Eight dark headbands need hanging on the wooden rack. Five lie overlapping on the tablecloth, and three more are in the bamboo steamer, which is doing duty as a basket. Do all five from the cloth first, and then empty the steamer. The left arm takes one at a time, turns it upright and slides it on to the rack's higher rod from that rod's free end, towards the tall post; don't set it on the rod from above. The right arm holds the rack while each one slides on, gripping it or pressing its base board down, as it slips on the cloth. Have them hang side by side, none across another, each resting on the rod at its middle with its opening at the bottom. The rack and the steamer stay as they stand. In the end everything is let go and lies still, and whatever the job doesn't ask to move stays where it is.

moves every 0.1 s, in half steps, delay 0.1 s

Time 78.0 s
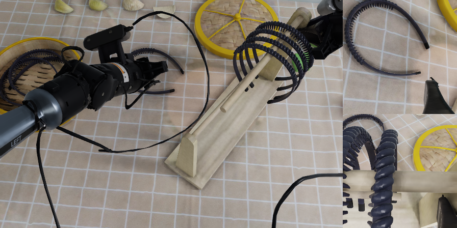C560 R561639378438562549560498580011 L486659367530572562590457505024

L474524517464466502500
L474526515466466504500
L474526515466464504500
L473528513468464506500
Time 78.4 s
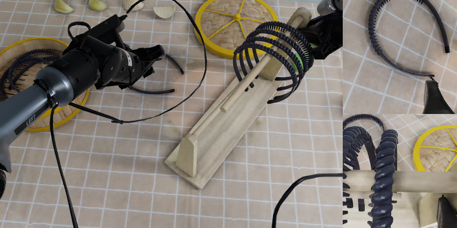C560 R561639378438562549560498580011 L483661370520583551587461530024

L473526511468464506500
L471526510468462506500
L471526510471462508500
L476522505481474506500
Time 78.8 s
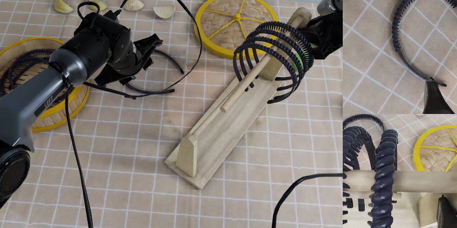C560 R561639378438562549560498580011 L481664372511591541580468551024

L480520502483476506500
L480518502485478506500
L480516504485478506500
L478518503485476508500
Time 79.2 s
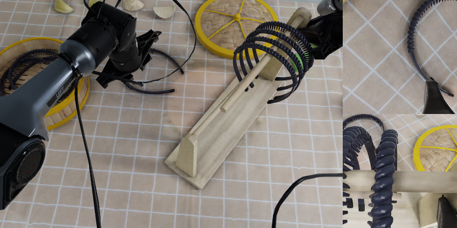C560 R561639378438562549560498580011 L479667373504595532572475565024

L480518502485476508500
L482516500487480508500
L482512500489484507500
L484508500493490505500
